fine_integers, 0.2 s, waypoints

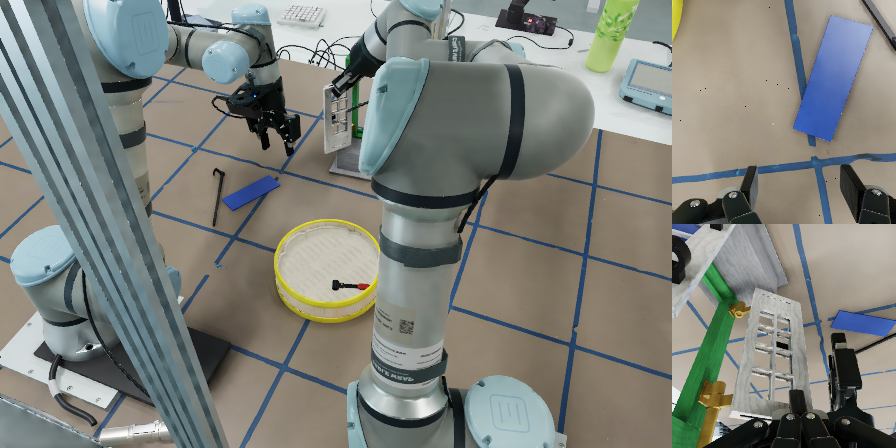R 579 98 252, 15 55 -82, -96 26 0, 0. L 530 229 91, -10 -15 -98, 17 97 -16, 67. Camera -367 -279 928, 63 26 -73, 37 -93 0
57905,9758,25211,-15857,20756,5012,27,53006,22862,9118,-2691,-30326,2421,6664

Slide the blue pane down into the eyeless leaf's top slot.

59442,13226,25186,-15847,20758,5012,0,52169,23517,6096,-7457,-30458,120,6616
